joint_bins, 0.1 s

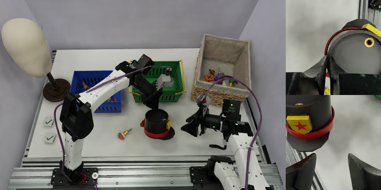R joints -8 47 32 -40 -61 -30, 185 -185 149, 38 84 -39, 79 -52 -33, 52. L joints -41 116 107 -59 45 30, 259 -60 165, -26 -69 -67, -93 -3 38, 5. Camera -162 3 941, 53 0 -85, -1 -100 0

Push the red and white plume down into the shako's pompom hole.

138 130 129 132 133 130 139 133 116 113 132 127 127 0
